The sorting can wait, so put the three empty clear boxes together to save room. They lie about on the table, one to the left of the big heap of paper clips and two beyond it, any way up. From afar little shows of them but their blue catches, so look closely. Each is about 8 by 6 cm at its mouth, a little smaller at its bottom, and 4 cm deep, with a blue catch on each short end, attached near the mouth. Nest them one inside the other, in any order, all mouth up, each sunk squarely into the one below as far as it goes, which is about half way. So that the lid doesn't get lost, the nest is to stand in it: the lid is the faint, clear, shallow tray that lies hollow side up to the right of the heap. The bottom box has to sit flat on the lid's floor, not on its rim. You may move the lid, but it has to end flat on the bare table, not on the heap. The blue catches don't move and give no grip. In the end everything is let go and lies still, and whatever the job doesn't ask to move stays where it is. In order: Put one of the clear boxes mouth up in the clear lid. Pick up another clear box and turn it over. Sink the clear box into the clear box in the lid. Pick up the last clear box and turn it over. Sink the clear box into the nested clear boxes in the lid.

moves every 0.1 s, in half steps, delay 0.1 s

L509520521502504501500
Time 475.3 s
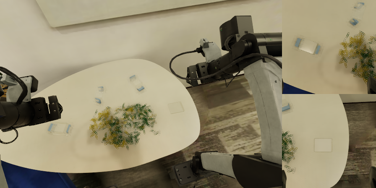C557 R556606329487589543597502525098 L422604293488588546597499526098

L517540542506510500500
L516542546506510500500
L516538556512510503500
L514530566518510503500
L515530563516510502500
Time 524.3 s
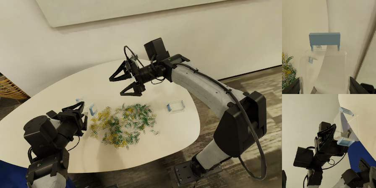C557 R477608320407523471523597503098 L444628309519535592496407537052

L547412513551514482500
R502504501 L541412511550514484500
R502504501 L547420507547516485500
R502504501 L537426505540512488500
L532428502537512489500
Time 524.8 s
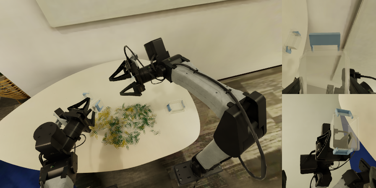C557 R477608320407523471523597503098 L451622312527515595487403519052

L528432501534510490500
L529440499532510492500
L531444498531510493500
L528442496531508493500
L525444497531508493500
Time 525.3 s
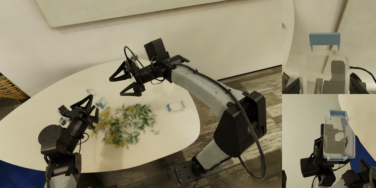C557 R477609320407523471523597503098 L455618313532503595482402509052

L519446495526506494500
L513450495524504495500
L509452493520502498500
L509458493518502499500
L509464495515502500500
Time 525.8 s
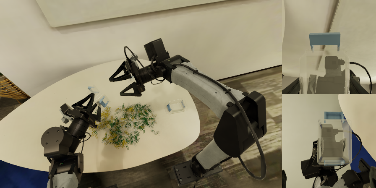C557 R477609320407523471523597503098 L457616313534496594479402503052

L509466495513502499500
L507466494513502499500
L507468494513502499500
L507468494513502499500
L507468494513502499500
L507468494513502499500
L509468493513502499500
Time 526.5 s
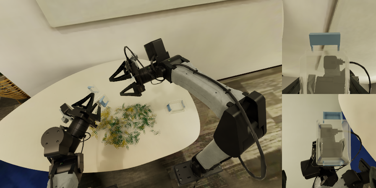C557 R477609320407523471523597503098 L457615313534495594479402502052

L507472494511502500500
L507476494511502500500
L505476493511500500500
L505476493509500499500
L504478495509502499500
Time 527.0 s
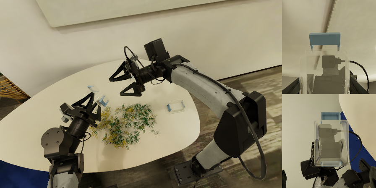C557 R477608320407522471522597503098 L457614313534493594479402501052

L506478496509502499500
L506478496509502499500
L506478496508502501500
L506478496508502501500
L506480496508502501500
L506480496508502501500
L506478496508502501500
L506480496508502501500
L506480496508502501500
L506478496508502501500
L506478496508502501500
L506480496508502501500
L506480496508502501500
L506480496508502501500
R475508498497498501500 L506480496508502501500
R452514495 L506480496508502501500
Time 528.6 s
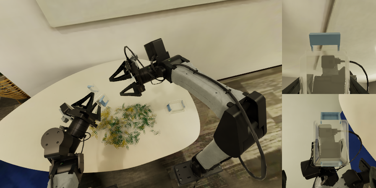C557 R477608320407522471522597503098 L457614313534493594478402500052

R449516498497498503500 L504480495508502501500
R444520500497498501495 L504482495506502500500
R450526512498502499495 L503486497
R450530516 L503488497
R457532515497504497500 L503490499
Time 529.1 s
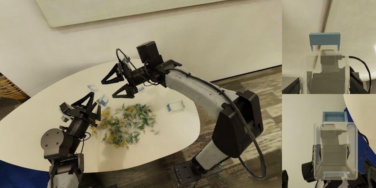C557 R469608317408519467519598503094 L457613313534491593479402498052

R464530513497506497500 L501490498
R467528512500506496500 L501490498
R467528512500506496500 L501490498
R468528510500504496500 L501490498
R469530513500504496500 L501490498
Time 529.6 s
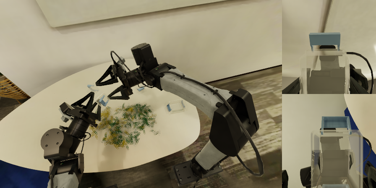C557 R465609316407519467519598503094 L458613313535491593479402498052

R469530511498506495500 L501490498
R475526513500506496500 L501490498
R479524513500506496500 L501492498
R485524515500506496500 L500492500
R485526515500504496500 L500494500
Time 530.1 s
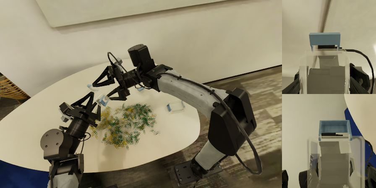C557 R462610316407519467519598503094 L458612312535490593479402498052

R486526514500504496500 L500496500
R486526514 L500496500
R486526514 L500496500
R486526514 L500496500
R486526514 L500496500
R488522512 L500496500
R492512508 L500496500
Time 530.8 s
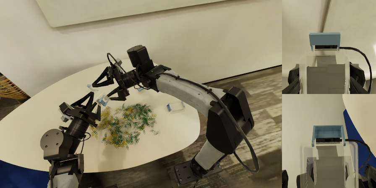C557 R461612317407520468521598502094 L458612312535490593479402498052

R496500505 L500496500
R497496501 L500496500
R499496502
R499496502
R500496500
R500496500
R500496500
R500496500
R500496500
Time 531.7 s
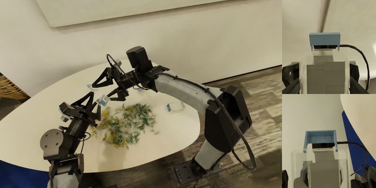C557 R461613317407521469522598501094 L458612312535490593479402497052

R500496500
R500496500
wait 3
R499490497
R499484493
R499484493
R500484494
R502484496
R503484497
R503484497
R503484497
R503484497
R503482497
R503484497
R503484497
R503484497
R503484497
R503484497
R503484499
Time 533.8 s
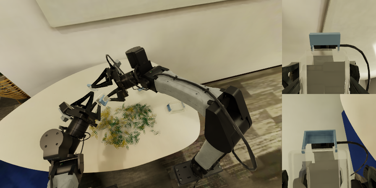C557 R460613317407521469522598502094 L458612312535490593479402497052

R501488498
R500496500
hold
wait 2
R500502500498500499495
R500502500498500499495
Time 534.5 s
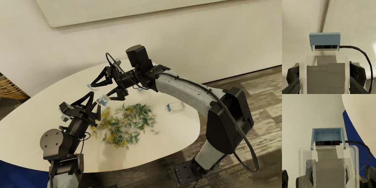C557 R461611317407521469521598502093 L458612312535490593479402497052

R500502500498500499490
R500502500498500499490
R500502500500500500490
R500502500500500500490
R500502500500500500490
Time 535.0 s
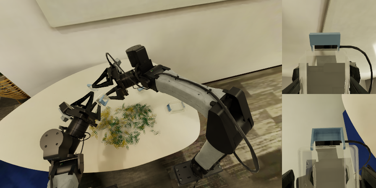C557 R461611317407521469521598502077 L458612312535490593479402497052

R500502500500500500490
R500502500500500500490
R500502500500500500490
R500502500500500500490
R500502500500500500490
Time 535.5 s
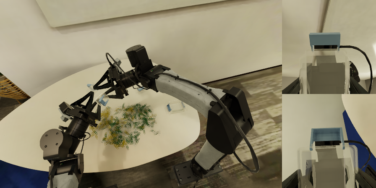C557 R461611317407521469521598501060 L458611312535490593479402497052

R500502500500500500490
R500502500500500500495
R500502500500500500495
R500502500500500500495 L500504500500500500529
R500502500500500500505 L500504500500500500529
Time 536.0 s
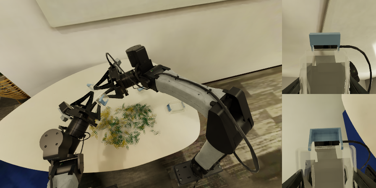C557 R461611317407521469521598501057 L458611312535489593479402497057

L500504500500500500518
hold
hold
hold
R522496520 L491508475
R544490540 L481512447
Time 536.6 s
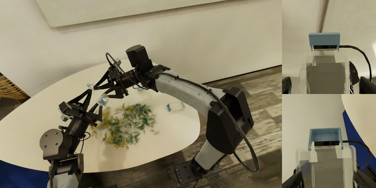C557 R461611317407521469521598501057 L458611312535489593479402497080

R546490536 L482512445
R557494541500508496500 L476518438492498503519
R561510530494514489500 L474528437485496505519
R561514521493516486500 L470540442481494505510
R566514514494526482500 L473540456475490513500
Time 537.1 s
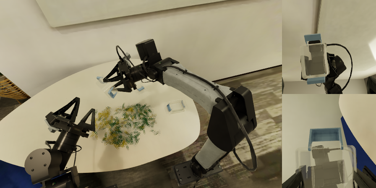C557 R469610324406523475524597500057 L451607300530485594483402490097

R568522513494534478500 L473540476470486520500
R571532512491540475500 L467534491465480527500
R568536518488546471500 L464516492468478534500
R571540523486548470500 L462516493467478538500
R570544525486550470500 L456520492466476540500
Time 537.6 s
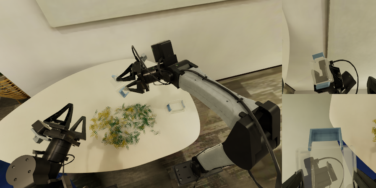C557 R482611326406534495534594492057 L446607295522499598499400499098

R572544524485550468500 L453526493462476540500
R574546524485552468500 L454528492459476541500
R575546523485552468500 L454528490458480543500
R578548522484552470500 L455526488458482543500
R580550522484552470500 L456524486456486542500
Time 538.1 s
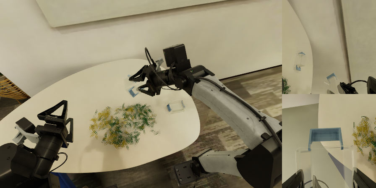C557 R494616329415548520544587478057 L439605294507520598522404518098

R581548523484554470500 L455522483456488542500
R582548521485554468500 L458520482454492544500
R583548519485554468500 L459520479454496544500
R586548518485554468500 L462520478452498543500
R586550518483554469500 L462520476451502540500
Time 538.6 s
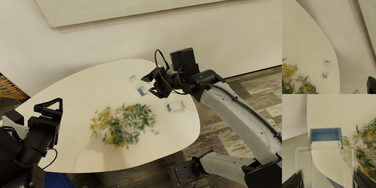C557 R506620332433562541548578460057 L432604294494541591543419539098

R588550517483554469500 L465518475451504540500
R589550515485554468500 L467518475449506539500
R592548514485556468500 L468518472450510538500
R592546512485556468500 L468516472448512537500
R593544511485556468500 L471514471449516535500
